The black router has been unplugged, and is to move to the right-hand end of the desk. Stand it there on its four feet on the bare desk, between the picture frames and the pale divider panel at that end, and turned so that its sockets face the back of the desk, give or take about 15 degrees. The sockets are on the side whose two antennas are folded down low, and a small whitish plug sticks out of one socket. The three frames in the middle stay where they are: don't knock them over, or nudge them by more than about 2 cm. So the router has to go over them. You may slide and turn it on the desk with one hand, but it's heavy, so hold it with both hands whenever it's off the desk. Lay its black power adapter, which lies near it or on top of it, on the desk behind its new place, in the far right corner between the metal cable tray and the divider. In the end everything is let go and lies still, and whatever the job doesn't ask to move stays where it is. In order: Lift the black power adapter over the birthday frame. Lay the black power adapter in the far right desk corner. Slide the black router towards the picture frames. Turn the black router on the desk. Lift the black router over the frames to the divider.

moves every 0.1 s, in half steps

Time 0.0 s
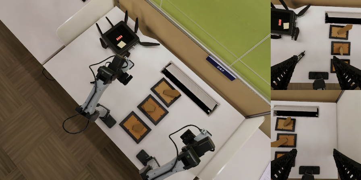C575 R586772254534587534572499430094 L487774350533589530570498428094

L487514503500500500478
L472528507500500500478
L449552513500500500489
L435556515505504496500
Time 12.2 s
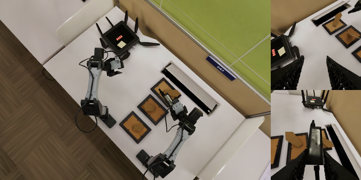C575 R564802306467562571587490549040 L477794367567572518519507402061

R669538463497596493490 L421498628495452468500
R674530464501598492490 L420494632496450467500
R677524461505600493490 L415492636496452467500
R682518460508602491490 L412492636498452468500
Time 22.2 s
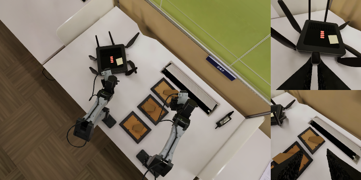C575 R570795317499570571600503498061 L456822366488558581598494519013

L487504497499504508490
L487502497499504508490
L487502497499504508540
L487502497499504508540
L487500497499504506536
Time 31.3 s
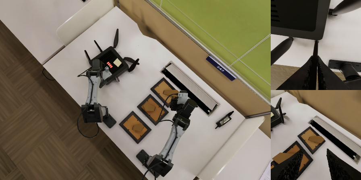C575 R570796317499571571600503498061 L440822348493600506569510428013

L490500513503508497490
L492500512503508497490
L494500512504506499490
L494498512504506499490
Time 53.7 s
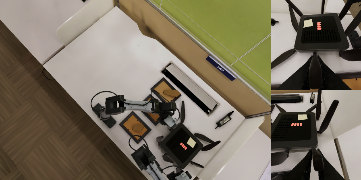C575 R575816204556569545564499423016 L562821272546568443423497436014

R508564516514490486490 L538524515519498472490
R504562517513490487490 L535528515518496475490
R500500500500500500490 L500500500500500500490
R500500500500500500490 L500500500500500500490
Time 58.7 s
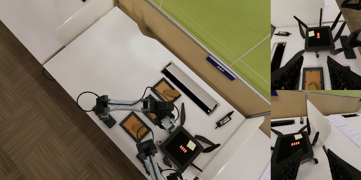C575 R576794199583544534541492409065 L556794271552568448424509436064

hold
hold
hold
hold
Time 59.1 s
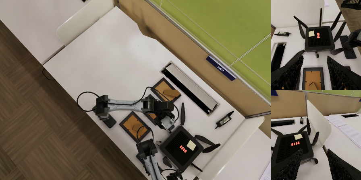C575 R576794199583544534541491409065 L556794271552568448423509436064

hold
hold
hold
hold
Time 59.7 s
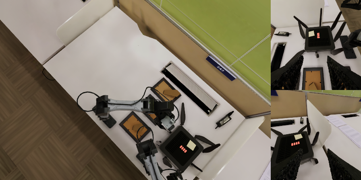C575 R576794199583544534541491409065 L556794271552568448423509436064

done
